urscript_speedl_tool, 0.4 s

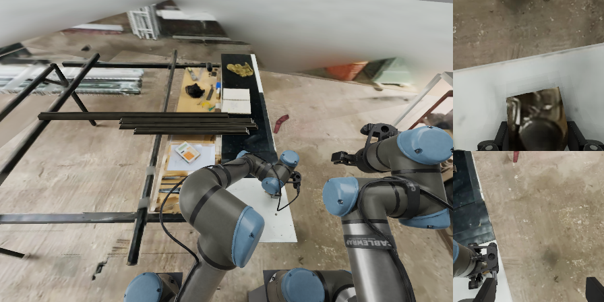R 433 549 384, 15 87 46, 95 -1 -30, 88. L 272 954 487, 0 100 0, -14 0 -99, 58. Camera 1027, 2 78 62, 100 -2 0

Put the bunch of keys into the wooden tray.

speedl(in_tool([0.000, 0.000, 0.000, 0.00, 0.00, 0.00]), a=5) # right
rq_move(0) # right
speedl(in_tool([-0.158, 0.036, -0.099, -0.01, -0.01, -0.03]), a=5) # left
rq_move(204) # left
